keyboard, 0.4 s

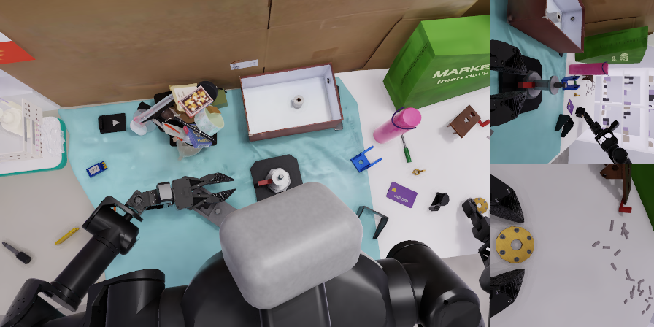R 730 1114 49, 31 74 60, 89 0 -46, 65. L -40 997 98, 95 25 20, 21 0 -98, 21. Camera 1116, 0 99 16, 100 0 0

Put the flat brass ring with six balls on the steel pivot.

R> a2 r3 s3 x40
